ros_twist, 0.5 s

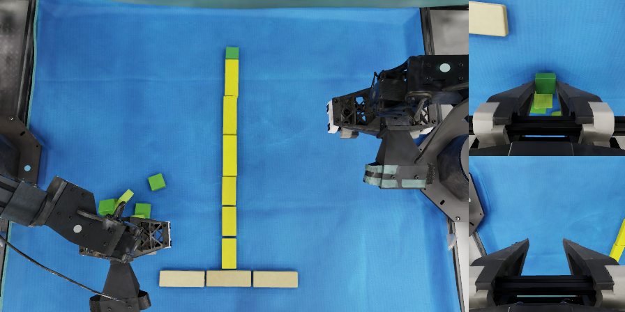R 41 -220 164, 0 -1 -100, 0 100 -1, 47. L -133 179 21, 2 3 -100, -9 100 3, 26. Camera -158 8 801, 23 -2 -97, 0 -100 2

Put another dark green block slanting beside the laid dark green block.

right_twist: {linear: {x: 0.000, y: 0.000, z: 0.000}, angular: {x: 0.00, y: 0.00, z: 0.00}}
right_gripper: {position: 0.048}
left_twist: {linear: {x: 0.128, y: -0.052, z: 0.055}, angular: {x: 0.00, y: 0.00, z: 0.55}}
left_gripper: {position: 0.013}
